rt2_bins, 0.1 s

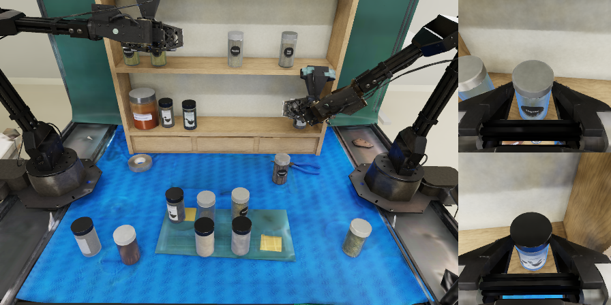R 219 -240 162, 90 -6 -44, -7 -100 -1, 41. L 214 197 365, 93 10 -35, 11 -99 -1, 41. Camera -621 5 603, 81 -1 -59, 0 -100 2

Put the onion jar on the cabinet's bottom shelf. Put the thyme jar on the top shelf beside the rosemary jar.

0 128 128 128 128 128 128 130 128 128 128 128 128 128 128
